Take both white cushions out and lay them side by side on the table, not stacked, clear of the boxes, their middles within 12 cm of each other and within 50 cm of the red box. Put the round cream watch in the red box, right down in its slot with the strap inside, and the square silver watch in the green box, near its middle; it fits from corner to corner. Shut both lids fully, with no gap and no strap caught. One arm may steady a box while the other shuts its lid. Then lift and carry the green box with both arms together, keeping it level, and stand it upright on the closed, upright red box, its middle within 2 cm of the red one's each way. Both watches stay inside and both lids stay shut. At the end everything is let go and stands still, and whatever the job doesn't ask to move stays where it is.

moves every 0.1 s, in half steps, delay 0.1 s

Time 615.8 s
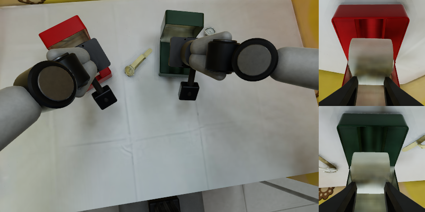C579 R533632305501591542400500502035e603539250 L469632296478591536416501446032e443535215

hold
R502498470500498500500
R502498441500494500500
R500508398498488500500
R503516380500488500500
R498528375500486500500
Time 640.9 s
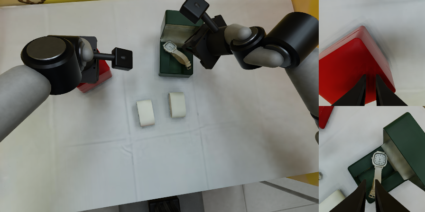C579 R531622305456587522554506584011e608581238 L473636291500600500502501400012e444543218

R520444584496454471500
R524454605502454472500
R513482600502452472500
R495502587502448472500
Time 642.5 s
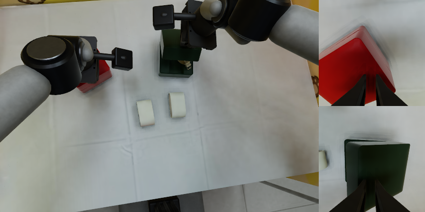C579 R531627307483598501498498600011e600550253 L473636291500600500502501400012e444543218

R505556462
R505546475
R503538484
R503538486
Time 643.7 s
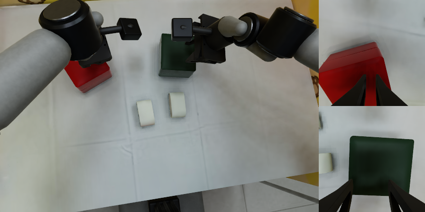C579 R535630303465594501498498600045e613554246 L480632298508599493531491405012e449547226

R580530508495506538513 L589512526485448475500
R562536506495504527500 L589510524487450473500
R523526496495500515500 L587508523489450471500
R505514493497498505500 L586510521491450472500
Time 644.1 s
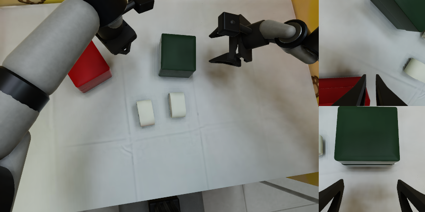C579 R553633308441581503503498600069e625558236 L495632305529595491561475425012e459557234

R497506493 L569522514494462478500
R497502495 L554530505495474483500
L531522496496486491500
L513510494
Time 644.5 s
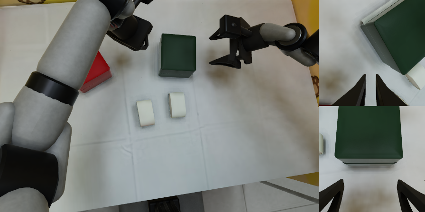C579 R553635307439579502503499600069e626559235 L508634310545589499575462446012e466570235

L507502497
L506498501
L506500501
L504500501
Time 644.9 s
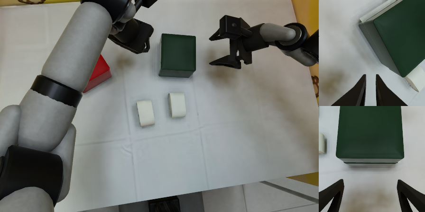C579 R553635307439579501503500600069e626559235 L509636308546589499576460449012e467572235

hold
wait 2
R492530498 L510530500
R482560498 L518560502
R475582493 L523580496
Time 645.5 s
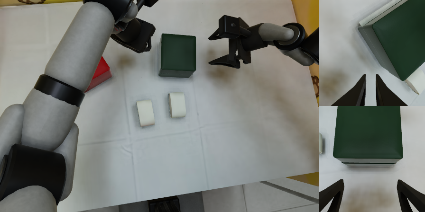C579 R553638308439579502502500600069e624561236 L511638310546589500576460448012e469573235

R471584492 L522584492
R469556500 L525560495
R469534504 L531538496
R471510502 L529514500
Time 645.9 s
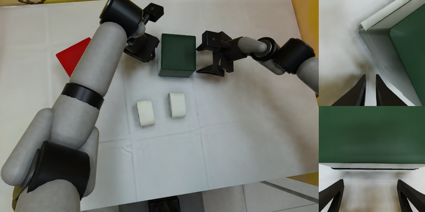C579 R549651306439579500502502600069e619570237 L514651309546589499576460449012e474577236

R477498504504500503500 L522502500500502498500
R479492502 L518496500501502496500
R473490501502498502500 L523496498501502494500
R467488500503496505500 L527496497499502494500
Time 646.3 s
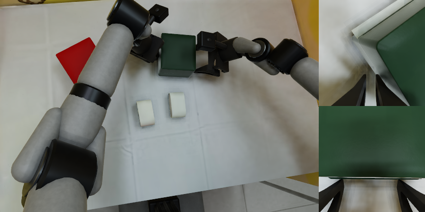C579 R546653306439579500502501600069e617572237 L517652309546589499576461448012e477578236

R464486497503496507500 L531494496500504492500e503492505
R466476495503496507500 L531482496500504492500e499488506
R466464495503496507500 L529472496499506494500
R469446494501496506500 L531454496499506494500
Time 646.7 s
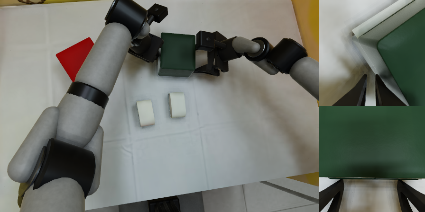C579 R546652306440580500502501600069e617571238 L517652309546589500577460449011e476577236

R470434496501496506500 L533440496502506492500
R471430500503496507500 L534438494502504492500
R472436496503496507500 L532446492498504491500
R473458493501496506500 L533470490498506489500
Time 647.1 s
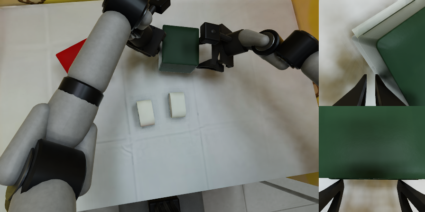C579 R545643307439579501503500600069e620567237 L517642310545589501577462449011e473575236

R473474493501496504500 L533484490498506489500
R471484490501496506500 L531494488498506491500
R471486492501496506500 L533494488498506491500
R471486492501496506500 L533494488498506491500
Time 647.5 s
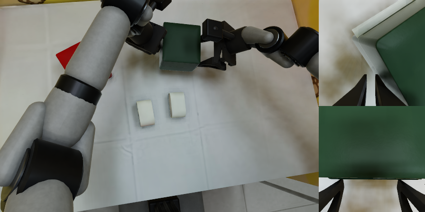C579 R545640307439580502503500600069e621566237 L517640310545589501577462449011e472574236

R471486492501496506500 L533494488498506491500
R471486492501496506500 L533494488498506491500
R471486492501494506500 L533496488496506491500
R455466491501492506500 L515476487498502491500
R439446490501490506500 L497456483498500491500
R410438492503488507500 L469452484498498491500
R390440490503486507500 L446464483497496493500
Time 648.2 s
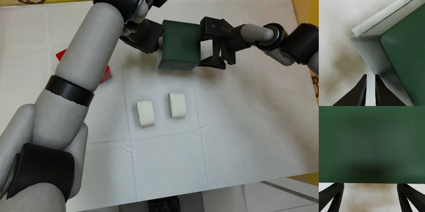C579 R544638307440580500502501600069e621565238 L515636309546589502577461450011e470574235

R379452484503486507500 L437474479495496493500
R381456484503486507500 L437476479497496493500e443468477
R383460483503486507500 L439478478497498493500e444464473
R383460485503486505500 L441478478499498494500
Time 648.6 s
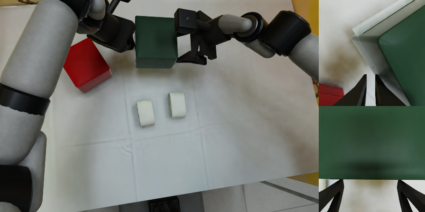C579 R528631306439579497497501600069e613566243 L499630307546589504580460455011e459570231

R385464481501486504500 L444480475500498492500
R388468478501486504500 L444478475498498489500
R387472471501486504500 L445486471496498491500e459462469
R387472471501486504500 L445486471498496491500e461460470
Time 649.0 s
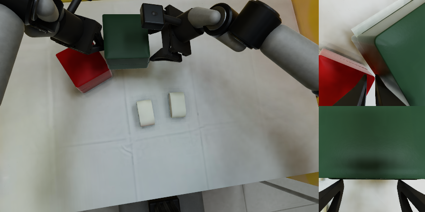C579 R508627304439579493490502599069e601567249 L479626303545589507583461459011e449563223

R387470473503486505500 L443490470499496494500
R387472473503486505500 L442492472499498494500
R389484472503488505500 L446500473498498491500
R390494470503488505500 L447510471498496489500
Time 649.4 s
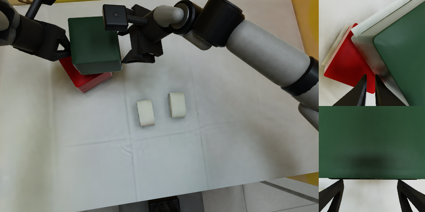C579 R491625301440579489484502599069e588568252 L462624299544589510585462463011e442556217

R420510472501490504500 L478528479498500489500
R447518479501492506500 L505540485498502491500
R470520486501494504500 L530538494498504491500
R476516485501496504500 L535530497498504489500
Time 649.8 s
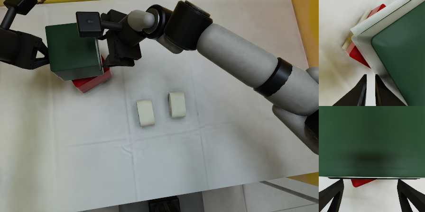C579 R481630299440579487481502598070e579570252 L452629296544589511586462466011e440555214

R476498487503496505500 L535516501500506490500
R476490487503496505500 L533508500500506492500
R483490493503496505500 L521506496499504494500
R493494495502498502500 L509506494497502495500
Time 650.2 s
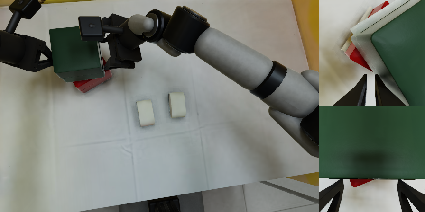C579 R481632300440579487481501598070e578571252 L452631296544589511586462466011e440557214

R502500498 L499508494496502497500
R510504502502500500500 L491510492498500500500
R524504505 L479506492
R536504505 L464504489
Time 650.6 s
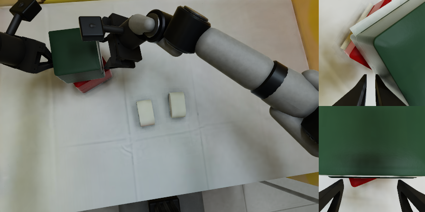C579 R481632300440579487480500598070e580571252 L452632295545589510585460466011e440557214

R544490494500502498520 L460472488
R548474483500500498520 L464442487
R547468477500500498512 L483410495500500502540
R547470477 L500398500500500500540
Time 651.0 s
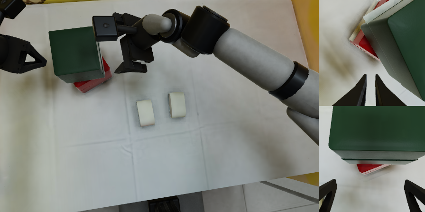C579 R488628298439578487479500598088e587570251 L447626294545589510586460467018e438552212

R531488486 L502408498498500500540
R515500495 L495422495498500500540
R505506497 L493458493498500500534
R505508497 L495488493498500500518
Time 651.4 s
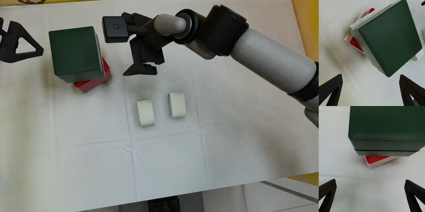C579 R493624296439579487480500598089e593568251 L447610294545589510585460466072e437544211

R505508497 L498504491498500500505
R505506497 L500508492
R504504499 L498506491
L495504493
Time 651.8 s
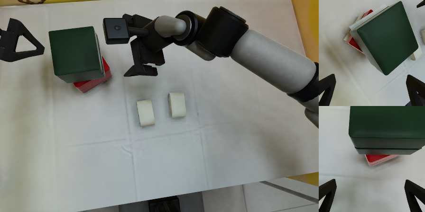C579 R493625296440579487480501598089e593568251 L447607295545588511585460466089e437543211

L497502495
L498502498
hold
hold
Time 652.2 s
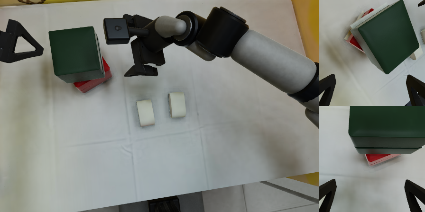C579 R493625296440579488480500598089e593568251 L447607294545589511585461466089e437542211

hold
hold
hold
hold
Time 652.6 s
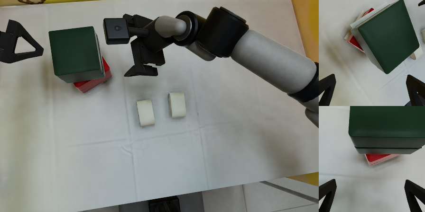C579 R493625296440579488480500598089e593568251 L447607294545589510585461466089e437542211

hold
hold
hold
hold
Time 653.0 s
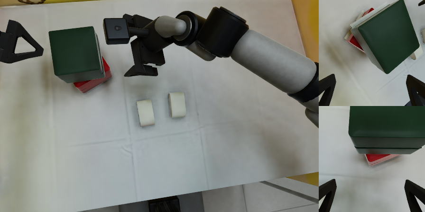C579 R493625296440579488480500598089e593568251 L447608294545589510585461466089e437542211

hold
hold
hold
hold
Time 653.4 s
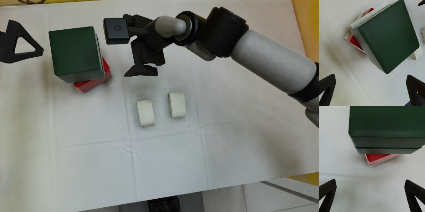C579 R493625296440579488480500598089e593568251 L447608294545589510585461466089e437542211

done
